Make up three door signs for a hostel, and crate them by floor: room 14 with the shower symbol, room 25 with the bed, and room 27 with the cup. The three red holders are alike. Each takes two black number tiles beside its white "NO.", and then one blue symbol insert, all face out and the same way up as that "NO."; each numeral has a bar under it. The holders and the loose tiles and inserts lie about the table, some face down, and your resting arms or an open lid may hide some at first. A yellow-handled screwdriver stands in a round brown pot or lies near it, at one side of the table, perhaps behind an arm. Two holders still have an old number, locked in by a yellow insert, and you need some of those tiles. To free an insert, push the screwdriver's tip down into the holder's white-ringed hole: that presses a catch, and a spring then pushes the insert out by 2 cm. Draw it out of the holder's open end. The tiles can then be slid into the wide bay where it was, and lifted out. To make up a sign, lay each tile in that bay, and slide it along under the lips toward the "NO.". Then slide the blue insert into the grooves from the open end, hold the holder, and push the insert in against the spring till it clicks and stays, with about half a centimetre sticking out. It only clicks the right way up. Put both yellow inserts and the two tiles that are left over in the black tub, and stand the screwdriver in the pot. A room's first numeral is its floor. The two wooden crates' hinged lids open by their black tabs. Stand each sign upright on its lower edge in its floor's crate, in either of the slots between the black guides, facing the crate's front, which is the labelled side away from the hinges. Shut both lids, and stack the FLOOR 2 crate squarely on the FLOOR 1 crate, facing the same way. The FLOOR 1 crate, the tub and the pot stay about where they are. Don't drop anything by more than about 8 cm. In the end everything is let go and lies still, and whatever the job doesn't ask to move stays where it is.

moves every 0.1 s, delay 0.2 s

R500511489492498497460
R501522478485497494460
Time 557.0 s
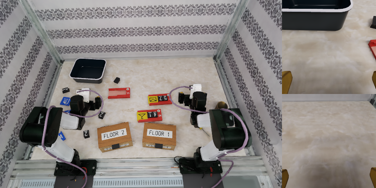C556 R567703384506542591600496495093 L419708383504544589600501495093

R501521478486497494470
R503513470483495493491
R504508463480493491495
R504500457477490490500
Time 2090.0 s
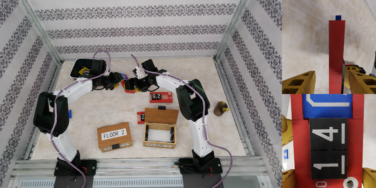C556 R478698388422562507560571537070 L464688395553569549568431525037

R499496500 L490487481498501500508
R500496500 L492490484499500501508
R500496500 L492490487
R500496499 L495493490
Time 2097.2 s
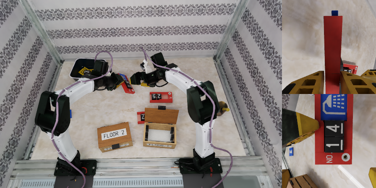C556 R488686388421561511559570540091 L468692396553570548568431525016

R498519492494500498500
R496520493494500498500
R495520493494500498500
R496520493494500498500
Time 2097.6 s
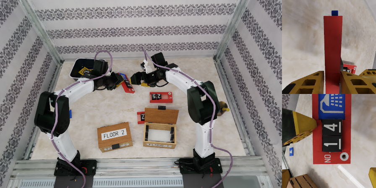C556 R488686388421561511559570539091 L468691396554569549568430524016

R497520494494501498500
R499520495494501498500
R499520496494501498500
R499520496494501498500
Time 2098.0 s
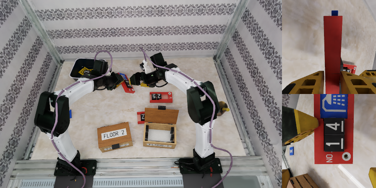C556 R487686387421561510559570540091 L468691396554569549568430524016

R499519496495501498500
R499517497496501498500
R500514499497501499500
R500509502
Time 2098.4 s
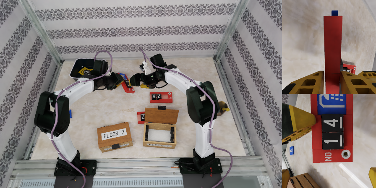C556 R487688386422561509560571537091 L468691396554569549568430524016

R501506503
R501503502
R501500502
hold
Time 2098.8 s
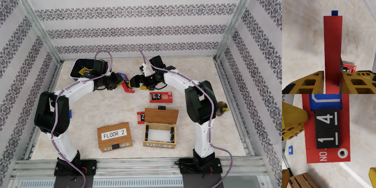C556 R487691386422562507560572535091 L468691396554569549568430524016

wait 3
R494502504501500500500
R487504507503500502500
R482508507503499502500
R480508506503499502500
R481506504
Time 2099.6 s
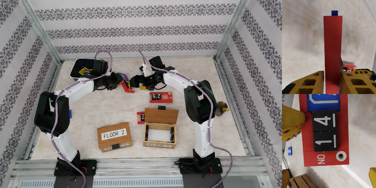C556 R485693387421561508560572536091 L468691396554569549568430524016

R484502505
R489498505
R490498504502500501500
R490499504
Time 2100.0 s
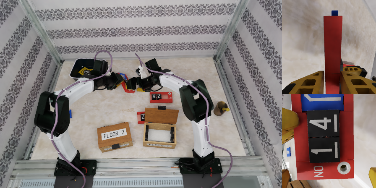C556 R481697386421561507559572536091 L468691396554569549568430524016

R489501503501499500500
R488501503
R489498503
R492494504
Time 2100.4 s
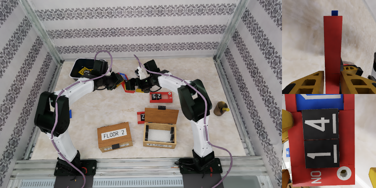C556 R480699386421561506559573536091 L468691396554569549568430524016

R493491505503500501500
R494491506503500501500
R494491506503500501500
R494491505503500501500
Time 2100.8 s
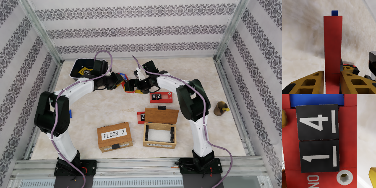C556 R479700386421562505559573535091 L468691396554569549568430524016

R495493504
R497496502
R499498501
hold
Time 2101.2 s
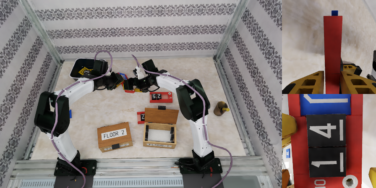C556 R477698387421561506558572537091 L468691396554569549568430524016

hold
hold
R500501500500500500469
R500501500500500500469
R500501500500500500484
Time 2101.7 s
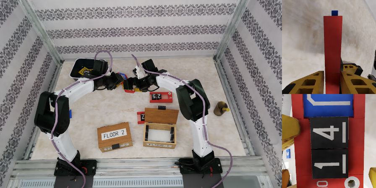C556 R477698387421561507558572537076 L468691396554569549568430524016

R500500499500500500490
R500500499500500500490
R500500499500500500490
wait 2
L500501500500500500522
L500501500500501500522
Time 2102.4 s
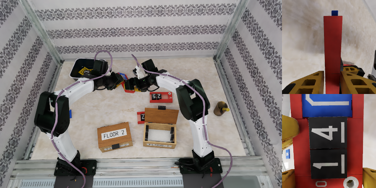C556 R477698387421561507559572537070 L468691396554569549568430524016

L500501499500500500517
L499503498
L499504498
L499504498
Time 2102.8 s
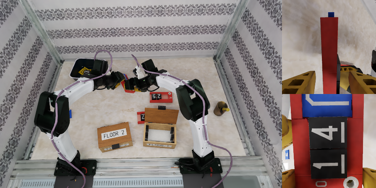C556 R477698388421561507559572537070 L468690397554568549567430523037

L493501492497501501500
L486498485496501501500
L480490480496500502500
L477486475496501502500
R499498499 L475490475495501502500
R499498500 L480502478493501503500
R499497500 L483510482493501503508
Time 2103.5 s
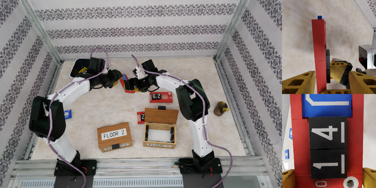C556 R477698387422562507560572536070 L464680394554566553567429522037

R500497500 L486512486494500503508
R500497500 L485509489496500503500
R500498500 L490511491496500502500
R500498500 L494515493496501502500
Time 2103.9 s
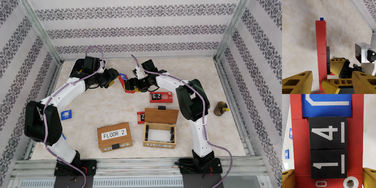C556 R477698387422562507560572536070 L461678392553567553567429523044

R499497500 L498520494495501502500
R500498500 L500523495495501502500
R500498500 L501524497495502502500
R499498500 L500524498495501502500
R499498500 L500523498495501502500
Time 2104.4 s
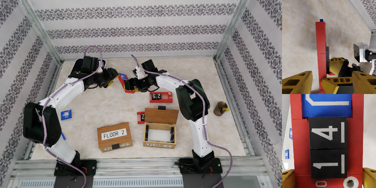C556 R477698387422562507560572536070 L461677392553566553567429522044

R500498500 L500523498495501502500
R500498500 L499523498495501502500
R500498500 L500523498495501502500
L499523498495501502500
L499521498495501502500
L499516497496501502500
L500507498
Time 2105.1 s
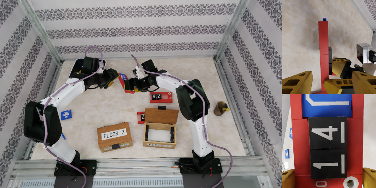C556 R477698387421561507559572537070 L461681391552568551567430525044

hold
hold
hold
hold
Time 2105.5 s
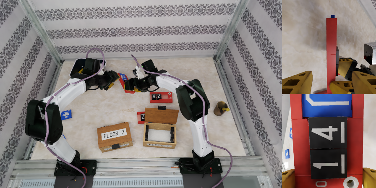C556 R477698387421561507559572537070 L461683391552569550568431525044

L505504504501500499500
L511507508501500497500
L514512510
L514513510500500497500
L512511509
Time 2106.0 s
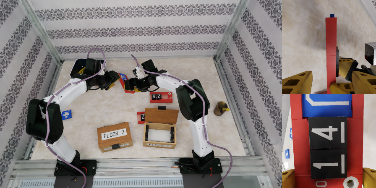C556 R477698387421561507559572537070 L463685392552569550569431524044

L510507509
L508502508501499497500
L506502507
L506503507
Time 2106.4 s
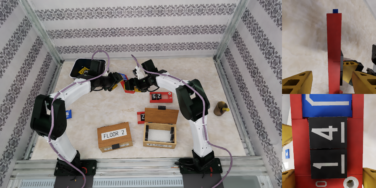C556 R477698387421561507559572537070 L466689394553569548569431523044

L507503507500498498500
L507504507
L506503506
L504499507
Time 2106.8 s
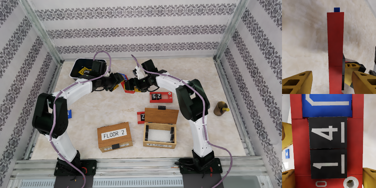C556 R477698387421561507559572537070 L467692394554570547569431523044

L502496507501498498500
L502496506
L502496506
L502496506500497498500
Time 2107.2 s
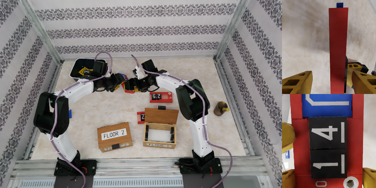C556 R477698387421561507559572537070 L468692394554570547569431523044

L502495506
L501494506
L501493505
L501493505
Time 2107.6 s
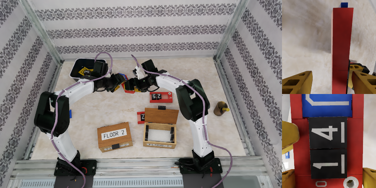C556 R477698387421561507559572537070 L468693395554570547568431526044

L501495503
L500497502
hold
hold
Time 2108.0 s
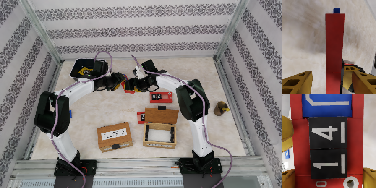C556 R477698387421561507559572537070 L468692396554569548567430525044

hold
hold
hold
L499501499500500500464
L499501499500500500464
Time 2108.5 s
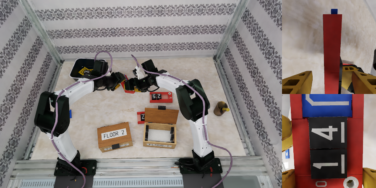C556 R477698387421561507559572537070 L468691396554569548567430525044

L499501499500500500481
L499500500500500500493
L499500500500500500493
L500500500500500500493
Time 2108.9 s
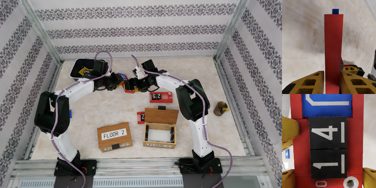C556 R477698387421561507559572537070 L468691396554569548567430525016

L500501500
L499500500
R500500500500500500522
R500499500500500500522
R500500500500500500515
R501504499
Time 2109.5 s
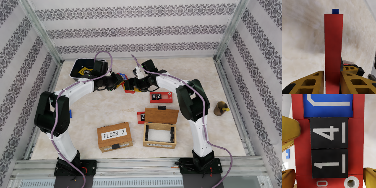C556 R477697387420560507558572538090 L468691396554569548567430525016

R502508499498500498500
R502508499498500498500
R510505496497500497500
R519502493495499496500
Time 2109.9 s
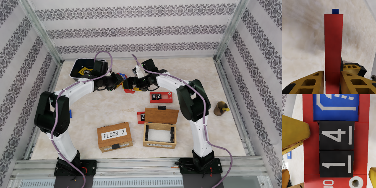C556 R477696388420559508557572539091 L468691396554569548567430525016

R528495491495499496500
R533488492495500497500
R532483492496501498500
R523488490496500498500
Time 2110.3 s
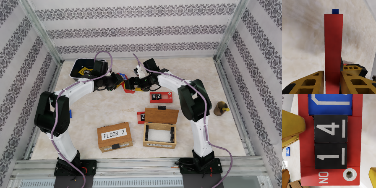C556 R480695387421561506558571539091 L468691396554569548567430525016

R518495490495500497500
R515500492495501497500
R513502494495502497500
R508503495496502498500
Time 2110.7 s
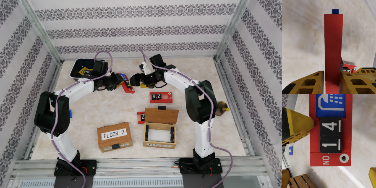C556 R487689387421561508559571539091 L468691396554569548567430525016

R502504494496501498500
R498508493496500498500
R497510494496500498500
R495511495496500498500
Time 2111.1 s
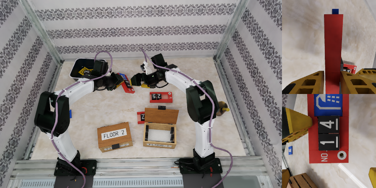C556 R488689387421561509559571539091 L468691396554569548567430525016

R494512494496500498500
R495512495496500498500
R496512496496501498500
R498511497496501498500
R498512498496501498500
R498512498496501498500
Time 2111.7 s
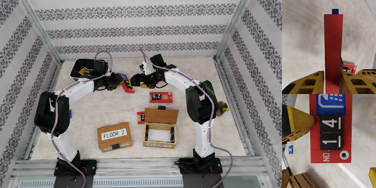C556 R487689387421561508559571539091 L468691396554569548567430525016

R499511498496501498500
R499511498497501498500
R500511499497501498500
R501511500498501498500
R501509501
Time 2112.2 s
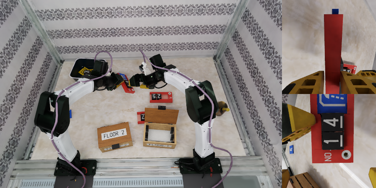C556 R486689386421561507559571538091 L468691396554569548567430525016

R502508501
R501505501
R501502501
hold
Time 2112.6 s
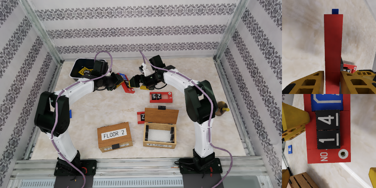C556 R487691386422563507560571536091 L468691396554569548567430525016

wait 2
R493502503501500501500
R486505506502500502500
R481508506501499503500
R480508505
R483503506502500502500
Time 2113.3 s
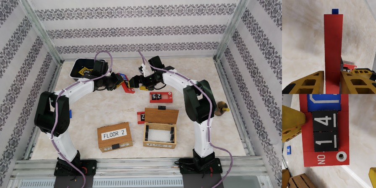C556 R485693386422563506560571536091 L468691396554569548567430525016

R486497507503500503500
R489493507504500503500
R490493507504500503500
R490495506503500502500
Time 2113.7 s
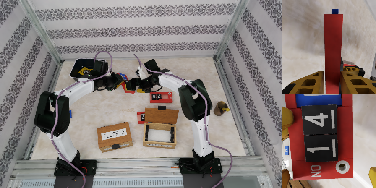C556 R481698386422563505560572535091 L468691396554569548567430525016

R489497505
R489498505
R490496505
R493493506503500502500
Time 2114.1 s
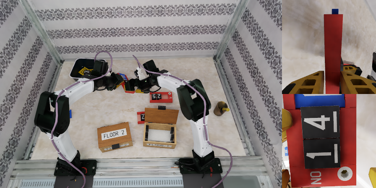C556 R479700385422562504560572536091 L468691396554569548567430525016

R495491507503500502500
R496491507503500502500
R496491507
R496490507503500502500
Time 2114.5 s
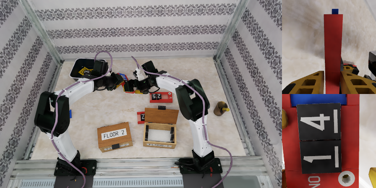C556 R478701385422563504560572536091 L468691396554569548567430525016

R496489507503500502500
R497491505
R498495503
hold
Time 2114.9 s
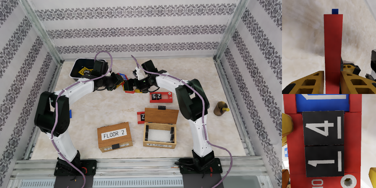C556 R477699387421562505559572537091 L468691396554569548567430525016

hold
hold
R500499500500500500469
R500500499500500500469
R500499499500500500484
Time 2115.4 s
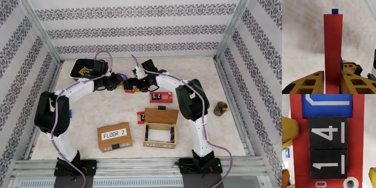C556 R477698387421561506559572537083 L468691396554569548567430525016

R500500499500500500490
R500500500500500500490
R500500500500500500490
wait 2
L500500500500500500522
L500500500500500500522
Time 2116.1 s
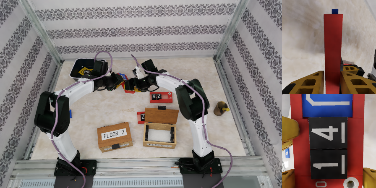C556 R477698387421561506559572537070 L468692396554569548567430525016

L500500500500500500515
R500498499
R499497499
R499498499
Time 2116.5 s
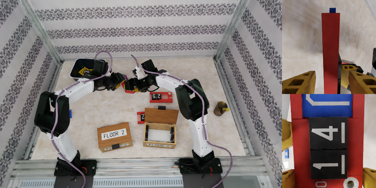C556 R477699387421562506559572537070 L468691396554569548567430525036

R499497499 L493498494499500501500
R500498499 L486495488497500502500
R500498499 L481486481497500502500
R500498499 L477479478497500502500
R500498499 L477477479
R500498499 L483485482
R499498499 L486491487498499502508
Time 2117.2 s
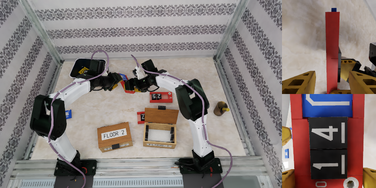C556 R477699387421562506559572537070 L463685392554569549567430524036

R500498499 L488494491498498502508
R500498499 L488492494499497501500
R500498499 L489493495500497501500
R500498499 L493498497
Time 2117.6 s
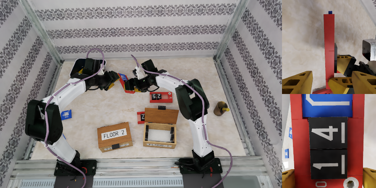C556 R477699387421562506559572537070 L461682390553569549567430524044

R500498499 L498503498
R500498499 L500506499
R500498499 L502507501
R500498499 L502509503498499501500
